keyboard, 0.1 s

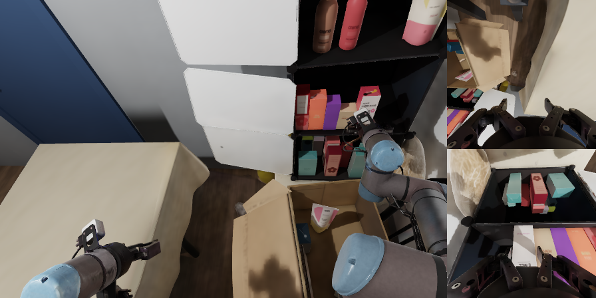R 364 843 672, 15 51 85, -98 0 17, 63. L -362 664 212, -2 86 51, -100 1 -5, 88. Camera 1254, -16 79 59, 98 20 0

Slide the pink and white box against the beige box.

R> f11 s1 x37
